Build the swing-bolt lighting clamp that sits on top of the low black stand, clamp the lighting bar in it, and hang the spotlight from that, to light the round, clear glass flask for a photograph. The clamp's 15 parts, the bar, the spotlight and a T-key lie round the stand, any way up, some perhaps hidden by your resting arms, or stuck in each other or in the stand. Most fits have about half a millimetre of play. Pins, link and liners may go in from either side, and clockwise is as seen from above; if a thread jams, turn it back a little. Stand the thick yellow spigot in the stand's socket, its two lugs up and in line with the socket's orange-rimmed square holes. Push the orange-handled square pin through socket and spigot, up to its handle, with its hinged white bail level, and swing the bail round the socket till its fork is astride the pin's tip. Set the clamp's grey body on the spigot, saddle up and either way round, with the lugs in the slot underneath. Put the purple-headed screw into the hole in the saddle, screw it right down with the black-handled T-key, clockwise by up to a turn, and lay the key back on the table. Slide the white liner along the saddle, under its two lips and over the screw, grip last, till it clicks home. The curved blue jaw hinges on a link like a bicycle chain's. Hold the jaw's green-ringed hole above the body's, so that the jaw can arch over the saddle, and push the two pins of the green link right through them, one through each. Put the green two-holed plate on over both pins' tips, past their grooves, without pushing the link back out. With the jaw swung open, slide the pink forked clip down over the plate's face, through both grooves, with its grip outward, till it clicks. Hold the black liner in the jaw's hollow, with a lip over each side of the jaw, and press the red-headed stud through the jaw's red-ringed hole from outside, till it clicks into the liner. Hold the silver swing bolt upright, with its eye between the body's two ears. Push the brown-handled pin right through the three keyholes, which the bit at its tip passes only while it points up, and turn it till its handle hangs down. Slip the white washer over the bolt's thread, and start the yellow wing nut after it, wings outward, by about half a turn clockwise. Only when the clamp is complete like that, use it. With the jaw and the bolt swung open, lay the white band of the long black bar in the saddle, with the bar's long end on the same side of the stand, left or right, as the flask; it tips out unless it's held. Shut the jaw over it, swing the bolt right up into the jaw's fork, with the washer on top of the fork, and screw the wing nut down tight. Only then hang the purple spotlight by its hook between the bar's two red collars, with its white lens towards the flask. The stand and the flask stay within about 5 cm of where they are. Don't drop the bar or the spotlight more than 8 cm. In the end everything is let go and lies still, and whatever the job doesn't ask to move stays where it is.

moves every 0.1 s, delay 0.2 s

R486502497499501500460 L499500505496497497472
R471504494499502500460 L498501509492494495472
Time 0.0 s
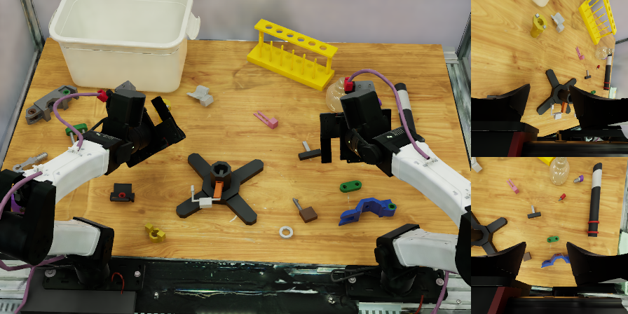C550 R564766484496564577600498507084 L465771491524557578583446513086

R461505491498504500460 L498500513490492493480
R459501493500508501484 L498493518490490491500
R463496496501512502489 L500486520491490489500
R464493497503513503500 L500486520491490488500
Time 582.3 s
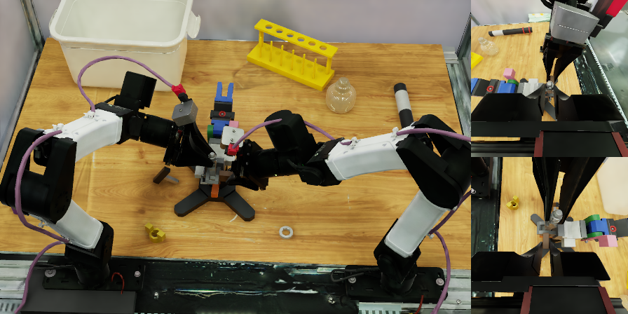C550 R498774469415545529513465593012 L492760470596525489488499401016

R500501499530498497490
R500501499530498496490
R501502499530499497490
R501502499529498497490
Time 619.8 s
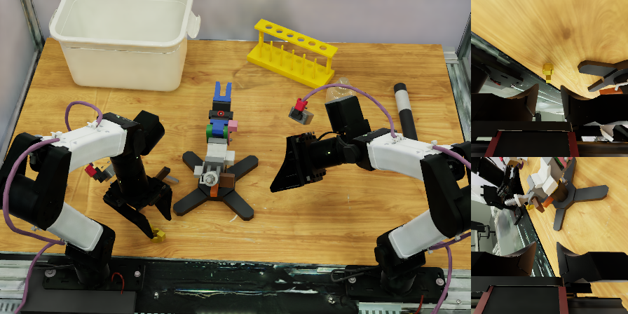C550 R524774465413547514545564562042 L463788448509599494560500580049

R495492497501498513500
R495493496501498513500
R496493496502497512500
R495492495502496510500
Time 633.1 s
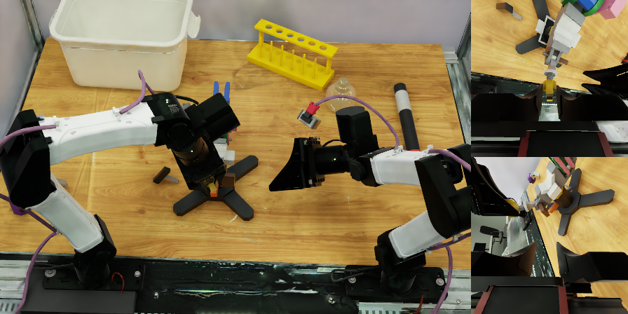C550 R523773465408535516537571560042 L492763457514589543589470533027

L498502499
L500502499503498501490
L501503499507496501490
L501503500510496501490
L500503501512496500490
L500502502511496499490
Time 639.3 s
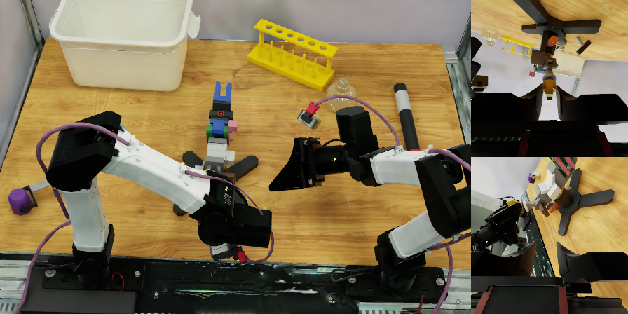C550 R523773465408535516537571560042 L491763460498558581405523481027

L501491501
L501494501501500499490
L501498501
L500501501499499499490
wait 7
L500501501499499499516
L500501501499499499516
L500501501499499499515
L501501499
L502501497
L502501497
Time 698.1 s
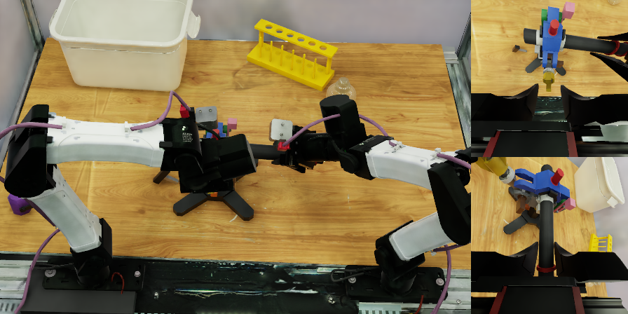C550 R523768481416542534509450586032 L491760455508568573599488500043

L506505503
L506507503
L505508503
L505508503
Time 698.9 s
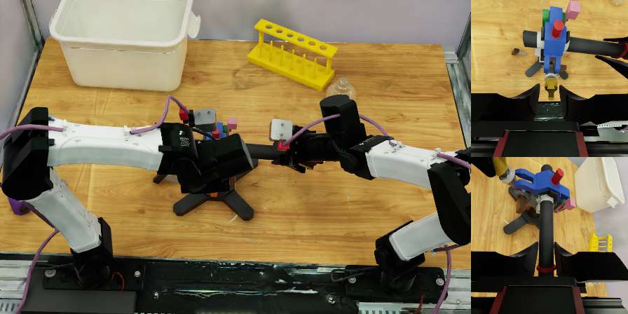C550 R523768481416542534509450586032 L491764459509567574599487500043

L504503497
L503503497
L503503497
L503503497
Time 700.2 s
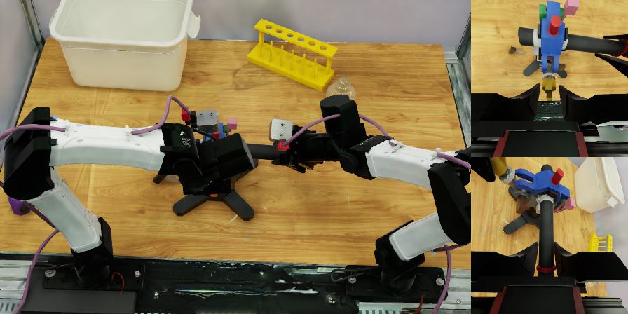C550 R523768481416542534509450586032 L492764458510568572599486499030

L500499500501500500474
L500499500501500500474
L500499500501500500474
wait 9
L500497503494500500490
L501495505487500501490
L502493506481501501490
L502491508477501502490
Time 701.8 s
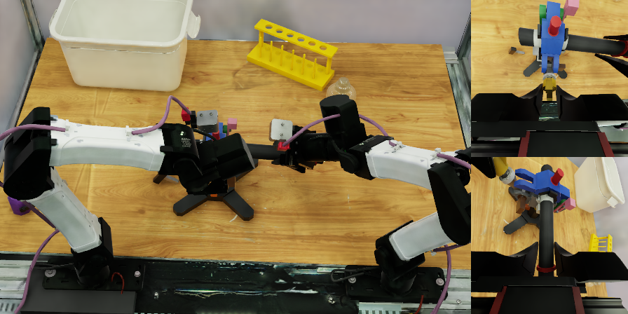C550 R523768481416542534509450586032 L492764458510570571599486499026

L502493507475503502490
L502493508475503502490
L502494508475503502490
L502494508476503501490
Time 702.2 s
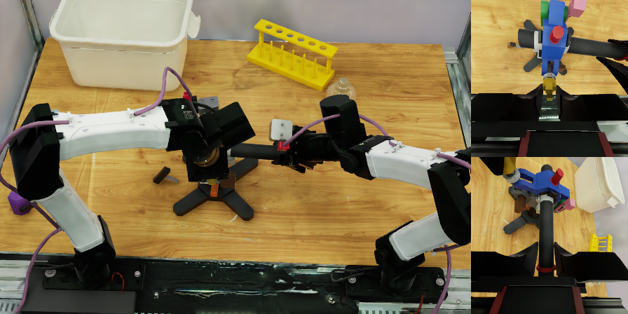C550 R523768481416542534509450586032 L492761462508586551599488505026

L502495508476504501490
L502495508476504500490
L502496507477504500490
L502496507479503500490
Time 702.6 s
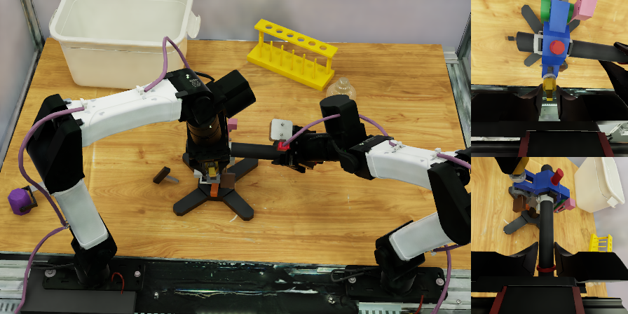C550 R523768481416542534509450586032 L493760465506594533599491507026

L502497504485503499490
L502497503486503499490
L502497504485502499490
L502497506483502499490
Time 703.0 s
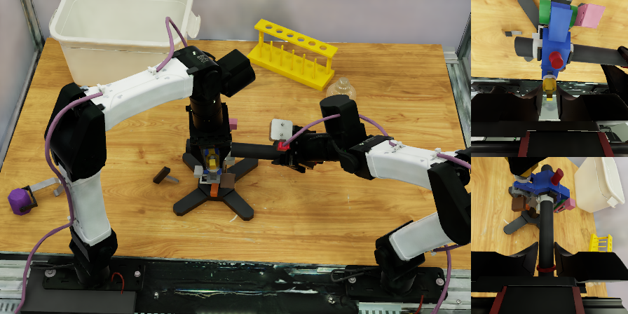C550 R523768481416542534509450586032 L493759467505598518600494508026

L502497506481502499490
L502497503486502498490
L502498501491502497490
L502498499495502497490
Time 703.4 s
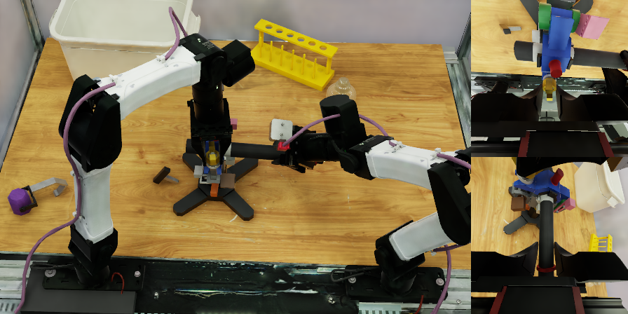C550 R523768481416542534509450586032 L493759470503600503600497508026

L502497498496501497490
L502497498496501497490
L502498498496500497490
L502498499497500497490
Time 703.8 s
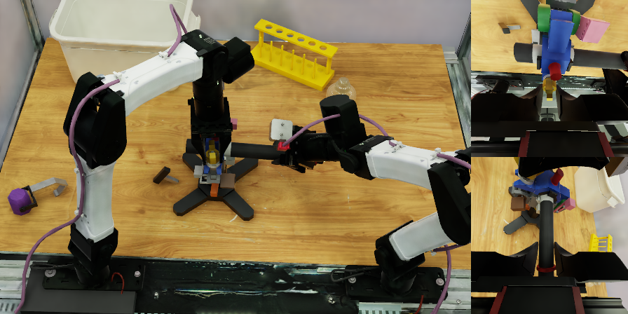C550 R523768481416542534509450586032 L493759470503600501600497507026

L503498499498500498490
L503498499
L503498500
L501498499
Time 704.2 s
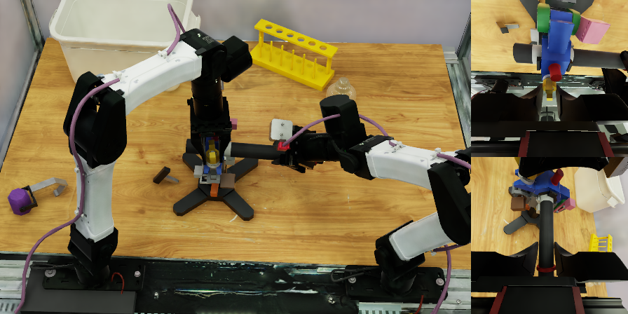C550 R523768481416542534509450586032 L493759470505600500600495508026

L501498499
L501498499
L501498499
L501498499
L501498499
L501498499
L501498499
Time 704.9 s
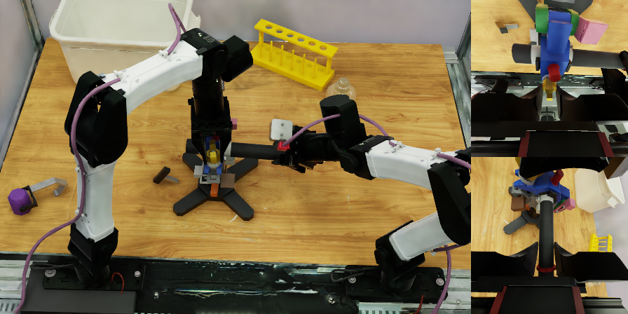C550 R523768481416542534509450586032 L493759470505600499600495507026

hold
hold
hold
hold
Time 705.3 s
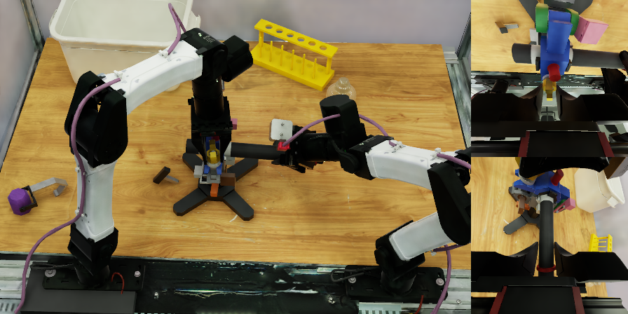C550 R523768481416542534509450586032 L493759470505600499600495507026

L501499500500513499490
L501499499501527499490
L501500499501538498490
L501502499501545498490
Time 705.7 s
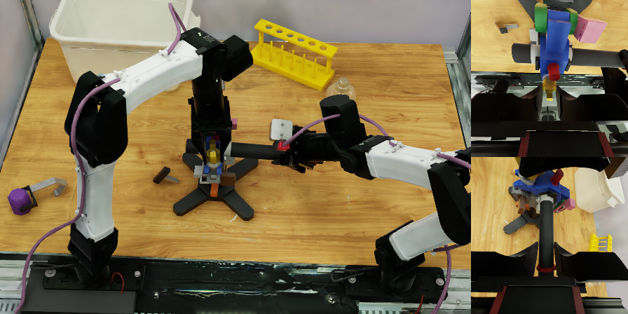C550 R523768481416542534509450586032 L493758470505600499600495501026

L501501499501548498490
L501502500501549498490
L501502500501550498490
L501501499501551498490
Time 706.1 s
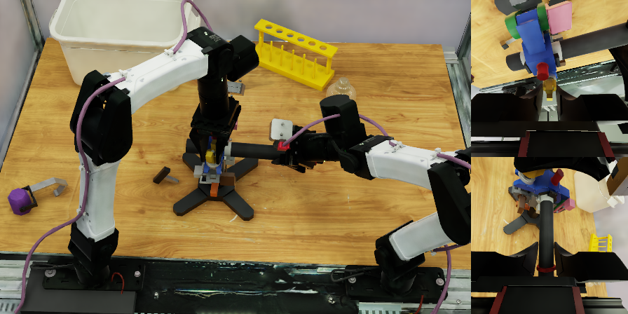C550 R523768481416542534509450586032 L492758470505600496590494457026

L501501499501551498490
L501502500501551498490
L502501500501538498490
L502501500500525499490
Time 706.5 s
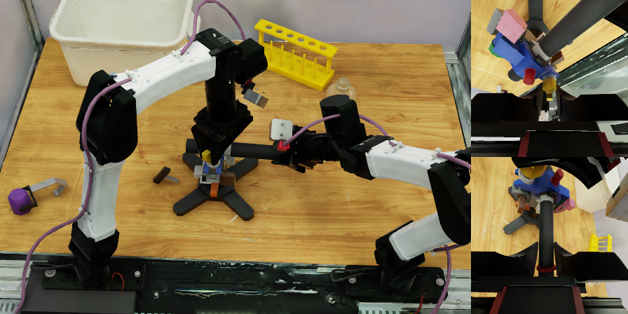C550 R523768481416542534509450586032 L492759470505600495567493426026

L502501500500514499490
L502501500499508499490
L502501500500505499490
L502501500500504500490
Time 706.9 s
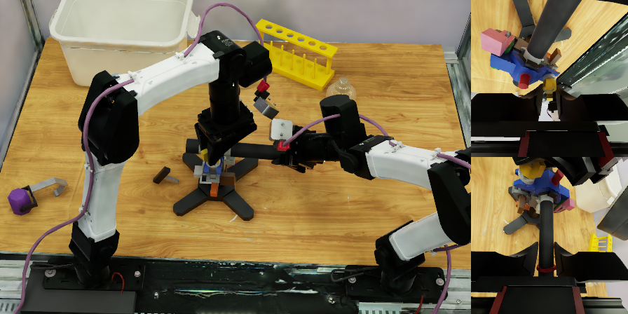C550 R523768481416542534509450586032 L492759470505600494552492415026

L502501500
L502501500
L502501500
R500501499501500500524
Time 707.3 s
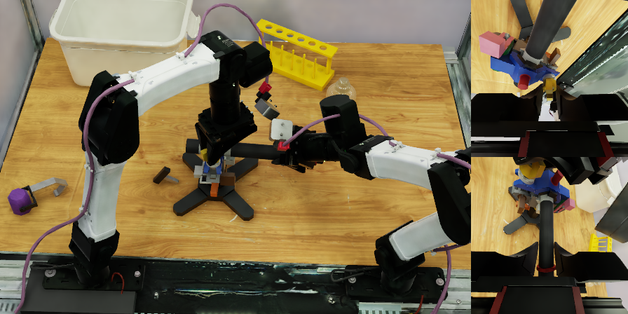C550 R523768481416542534509450586032 L492759470505600494549492413026

R500500500501500500524
R501500500501500500523
hold
hold
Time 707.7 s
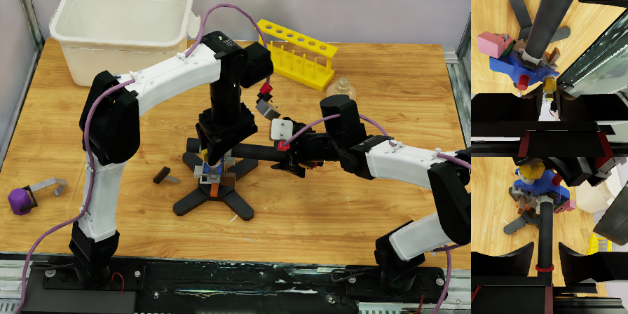C550 R523768481415542533509450586055 L492759470505600494548492413026

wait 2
R501502500
R501502500
R501502500
R502503500
R502503500
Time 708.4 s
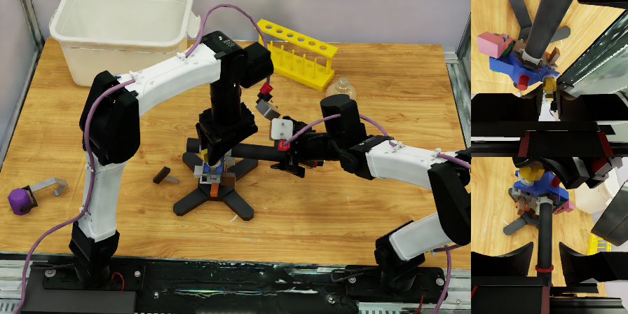C550 R523767481415541534509449586055 L492759470505600494548492413026

R501503500
R501502500
hold
hold
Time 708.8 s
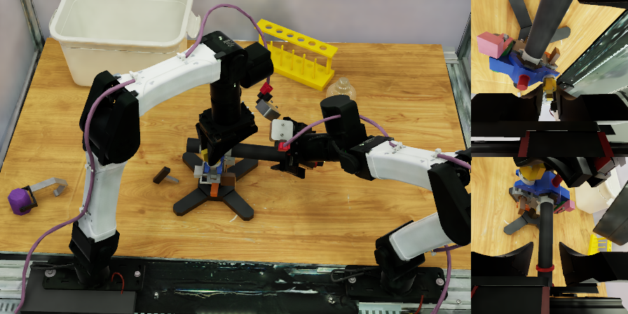C550 R523768481415542534509449586055 L492759470505600494548492413026

R509496498
R517492494
R528487489
R535488483497499499500
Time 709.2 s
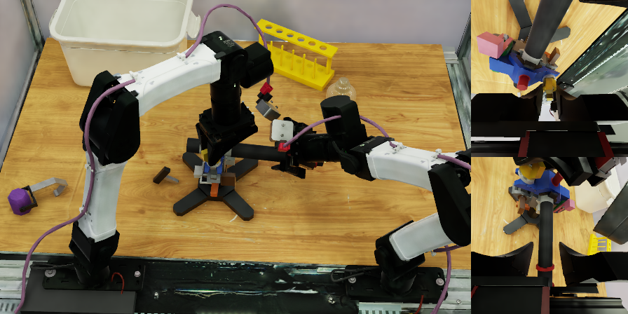C550 R526765482416540537511447584055 L492759470505600494548492413026

R531488482493501498500
R524488483488503498500
R521486486485508499500
R525483492483514501500
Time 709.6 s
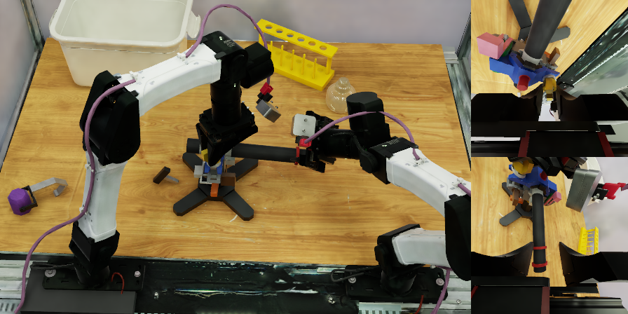C550 R535760480418540541515446583055 L492759470505600493548492413026

R530487493481519502500
R533492495480522501500
R533496496479524501500
R534498496479525501500
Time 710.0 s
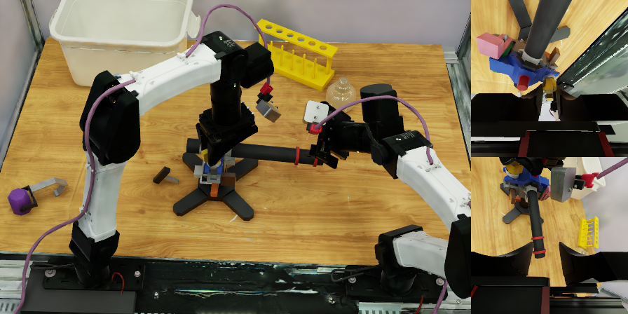C550 R543754480424543549528454584055 L492759470505600493548492413026

R535499497479526502500
R535499497480526502500
R535500497480526503500
R534501496481526503500
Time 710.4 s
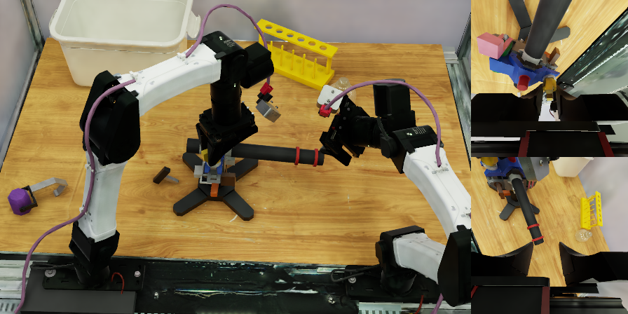C550 R553752480436550559548466581055 L492759470505600493548492413026

R534502496481526503500
R533503496481526503500
R533504497481526503500
R533505497482526503500
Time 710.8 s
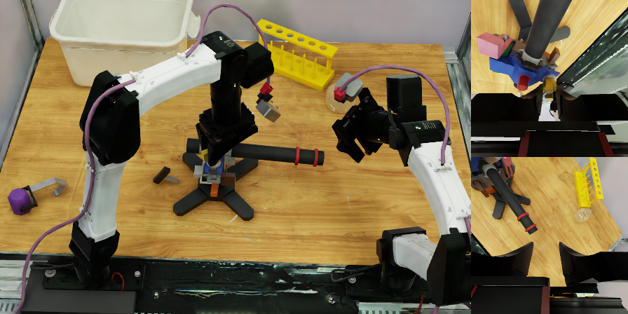C550 R564752481452558566569478569055 L492759470505600494548492413026

R533507497482526503500
R533509496482526503500
R533508496483526503500
R533509496483526503500
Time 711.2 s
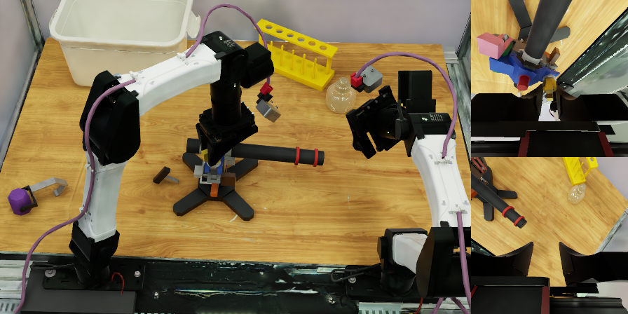C550 R574754481468567567584488553055 L492759470505600494548492413026

R533510496484526503500
R530511496485524503500
R523509496488519502500
R517509496490515502500
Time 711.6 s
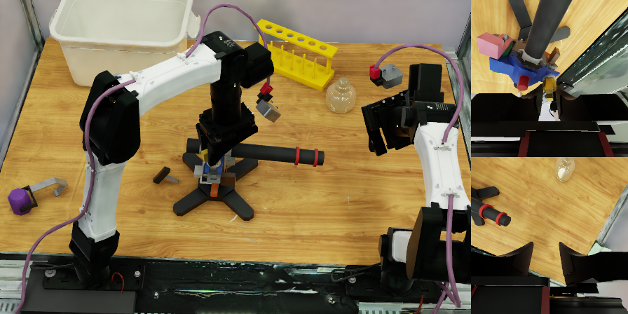C550 R583758481481575564593494535055 L492759470505600494548492413026

R513508497492512502500
R511508498493511502500
R510508498494510502500
R508508498495508502500
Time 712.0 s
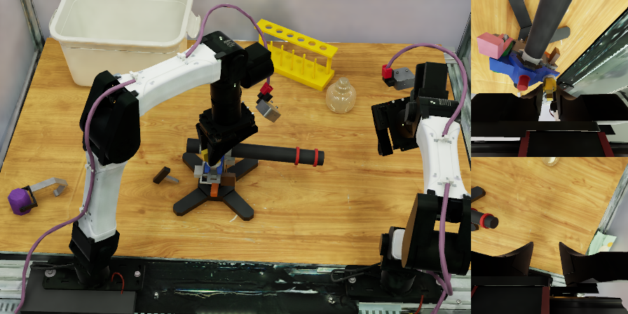C550 R588761481488579560597496525055 L492759470505600494548492413026

R508509498495508502500
R508511498494508502500
R507513499494507502500
R506511499495506502500
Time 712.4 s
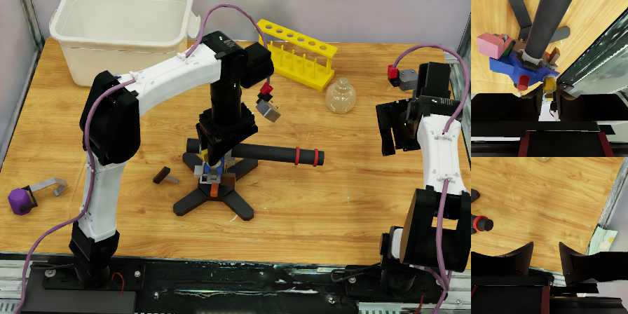C550 R590762481491580559598497520055 L492759470505600494548492413026

R504508499497505502500
R503505500498504502500
R502504500498503502500
R502503500498503501500
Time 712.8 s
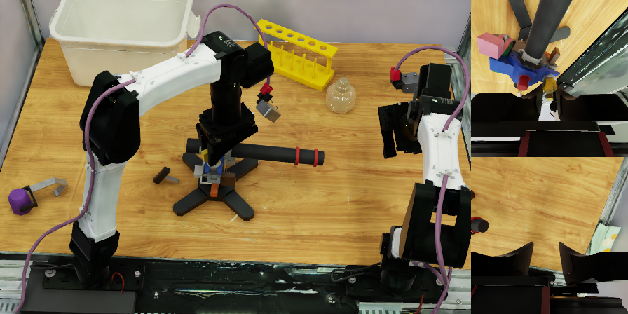C550 R591764481492582557599498517055 L492759470505600494548492413026

R501503500498503501500
R501503500498503501500
hold
hold
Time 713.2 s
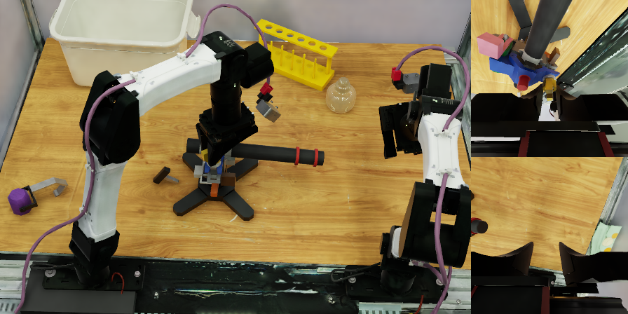C550 R591765481493582556599499515055 L492759470505600494548492413026

hold
hold
L500500500500516499490
L500500499500531499490
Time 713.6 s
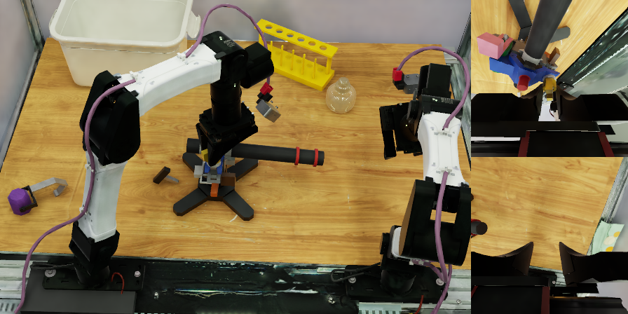C550 R591765481493583556599499514055 L492759470505600494548492413026

L499500499501546498490
L499501499501554498490
L499501499501558498490
L498501499501560499490
